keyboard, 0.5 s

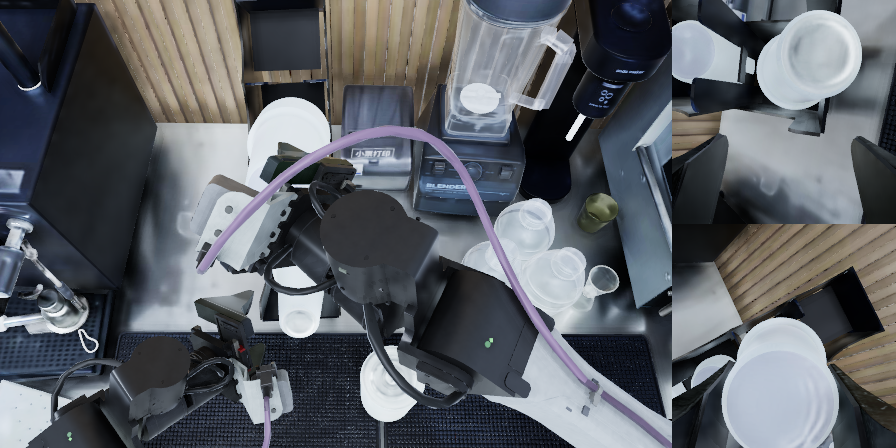R -70 465 284, -68 15 72, 46 -68 58, 56. L -121 726 216, 67 42 61, 14 73 -67, 77. Camera 948, -1 89 45, 100 2 0

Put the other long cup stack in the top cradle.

R> f11 w12 k1 l1 x41 L> d2 f9 w3 i2 e3 j1 x1
